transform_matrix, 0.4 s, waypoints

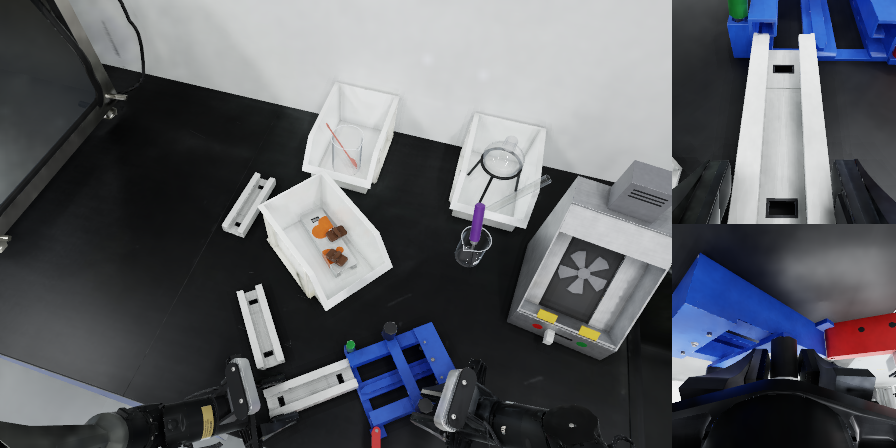R 336 -102 67, 8 71 -70, -99 11 0, 22. L 290 115 25, 52 -67 -53, -79 -62 0, 47. Camera 171 -8 790, 51 16 -84, 30 -95 1
right matrix: -0.076 -0.994 0.080 0.336 -0.697 0.110 0.708 -0.102 -0.713 -0.002 -0.701 0.067; gripper: 0.022
left matrix: 0.322 -0.788 0.525 0.290 -0.417 -0.616 -0.669 0.115 0.850 -0.003 -0.527 0.025; gripper: 0.047

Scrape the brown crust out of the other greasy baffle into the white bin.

right matrix: -0.067 -0.996 0.063 0.335 -0.705 0.092 0.704 -0.103 -0.706 0.003 -0.708 0.065; gripper: 0.000
left matrix: 0.329 -0.786 0.524 0.297 -0.421 -0.619 -0.663 0.102 0.845 -0.003 -0.534 0.029; gripper: 0.004
